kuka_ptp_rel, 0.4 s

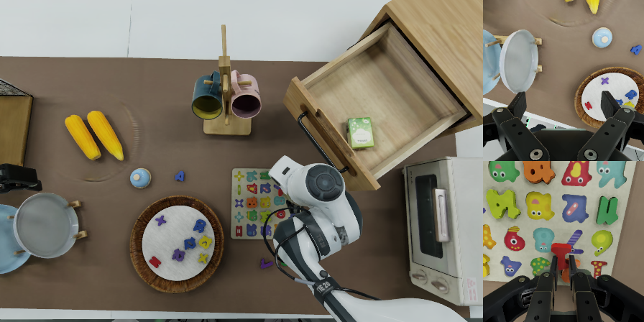R joints 4 12 19 -123 -2 134 -68, 508 -157 40, -2 3 -100, 100 6 -1, 16. L joints 1 -5 -2 -94 1 82 -19, 489 418 355, -10 1 -100, 35 -94 -4, 87. Camera 481 -15 859, 15 0 -99, 1 -100 0

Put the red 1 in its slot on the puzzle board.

R: PTP_REL {A1 -0.25, A2 0.07, A3 0.25, A4 0.01, A5 -0.16, A6 0.05, A7 0.08}
R: GRIP(0.1)
L: GRIP(87.6)
